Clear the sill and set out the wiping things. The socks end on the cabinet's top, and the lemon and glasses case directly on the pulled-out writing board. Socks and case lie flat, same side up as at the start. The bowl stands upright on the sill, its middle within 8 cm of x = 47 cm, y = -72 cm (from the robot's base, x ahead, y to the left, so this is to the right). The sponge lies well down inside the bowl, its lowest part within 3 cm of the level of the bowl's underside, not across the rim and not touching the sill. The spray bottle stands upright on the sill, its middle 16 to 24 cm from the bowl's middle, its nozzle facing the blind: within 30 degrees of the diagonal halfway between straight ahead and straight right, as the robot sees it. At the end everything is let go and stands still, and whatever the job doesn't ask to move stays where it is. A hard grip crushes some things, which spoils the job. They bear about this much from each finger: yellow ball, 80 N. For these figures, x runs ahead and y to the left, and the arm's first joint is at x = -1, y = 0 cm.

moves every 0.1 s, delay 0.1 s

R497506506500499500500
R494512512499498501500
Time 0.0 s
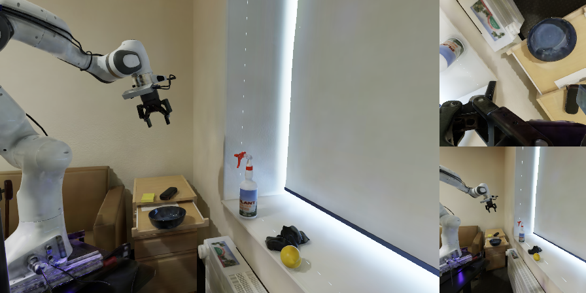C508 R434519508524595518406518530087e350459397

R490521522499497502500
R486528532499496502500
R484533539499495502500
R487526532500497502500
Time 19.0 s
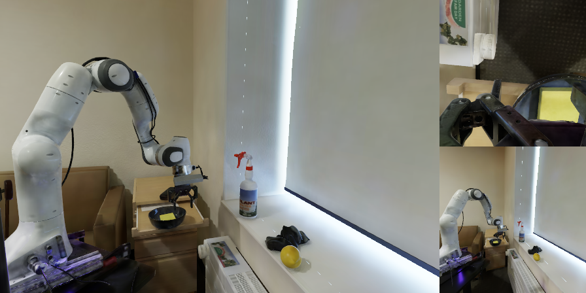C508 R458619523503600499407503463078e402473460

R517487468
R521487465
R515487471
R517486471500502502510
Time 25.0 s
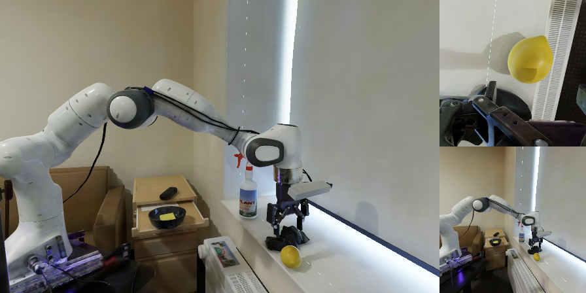C508 R557601430505600497408504461087e437502427

hold
hold
hold
hold
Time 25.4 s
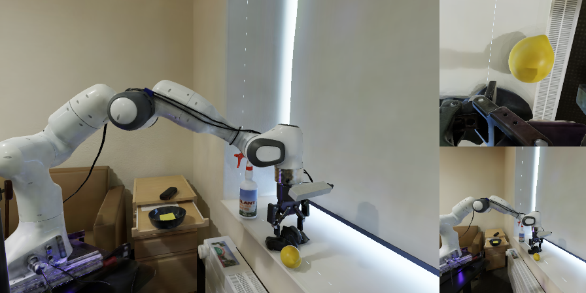C508 R557601430505600498408504461087e438503426

hold
hold
hold
hold
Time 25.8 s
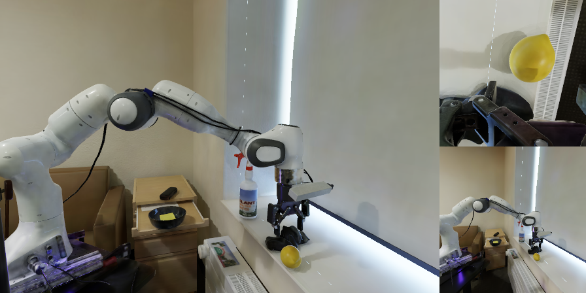C508 R557601430505600499408504461087e438503426

hold
R501504496
R503510492
R505524490
R508538489
R509538492
R510541495
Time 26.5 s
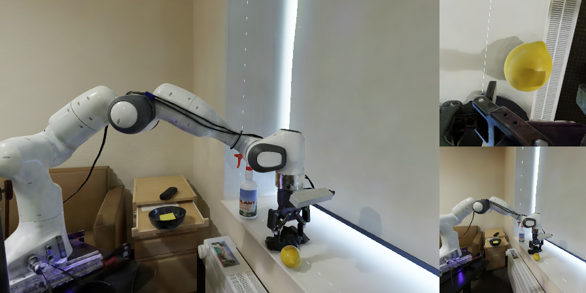C508 R557607427503600499408502461087e439506425

R511540498
R511534500
R510529501499499497500
R510521501499499497500
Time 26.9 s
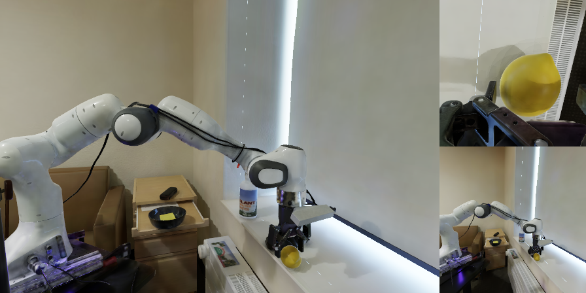C508 R557618426502600499408501461087e441514425

R509516501499499497500
R508509501
R508505500
R507502500499500497460
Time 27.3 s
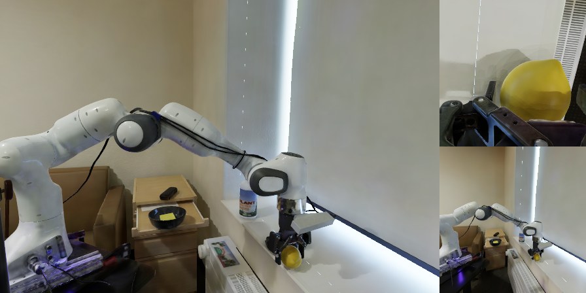C508 R558623426502600499408502461087e442518425

R507501500499500497460
R506501500499500498460
R505502500499500498460
R503504500499500498460
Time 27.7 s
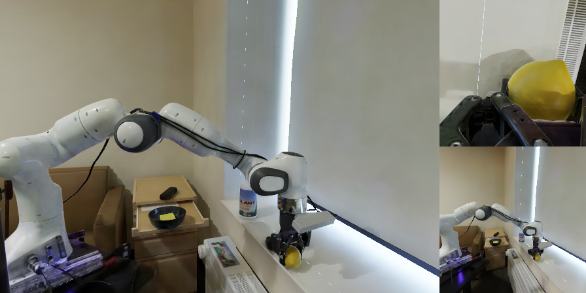C508 R559622426503600499408503461062e442518425

R503503500499500499460
R502503500499500499460
R502503500
R501503500
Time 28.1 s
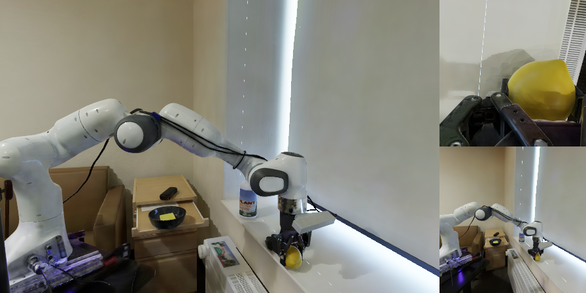C508 R559623426504600499408503461062e442518425

R501503500
R501503500
R501496500
R500490500
R500474500
R499459500
R498452499
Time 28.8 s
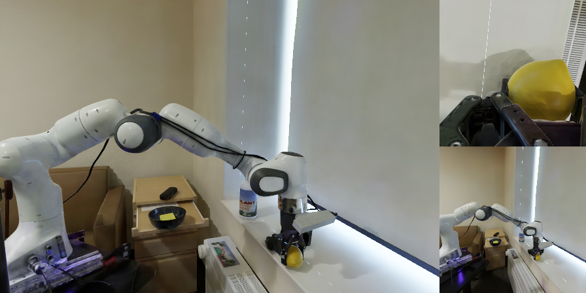C508 R560622426506600499408505461062e442518425

R494449498
R490458497499500503490
R487469497499500504490
R486479497499500504490
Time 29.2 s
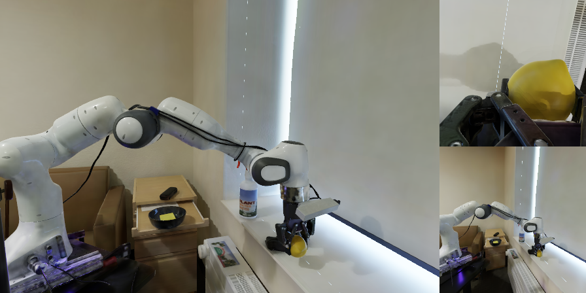C508 R563613427508600499408507461062e442515425

R485485497499500504490
R485486497499500504490
R485486497499500504490
R486485497499500504490
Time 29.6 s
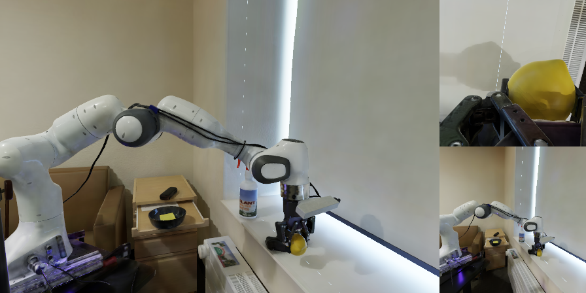C508 R563612427508600499408506461062e441514425

R489486497
R493490497
R497495498
R499501498
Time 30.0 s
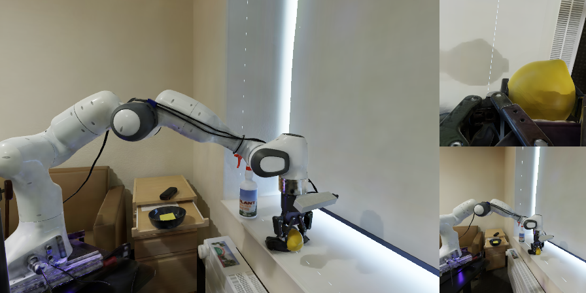C508 R560608426505600498408504461062e440510425

R501504499
R502505499
R504503500
R505502500
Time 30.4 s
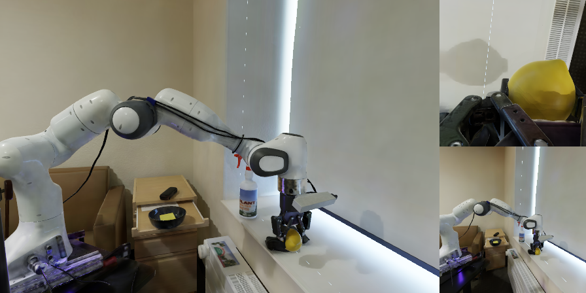C508 R558608426503600498408502460062e440509425

R505501500
R505501500
R505501500
R505501500
R498500506
R491500511500502499490
R478498520
R464496527500504500490
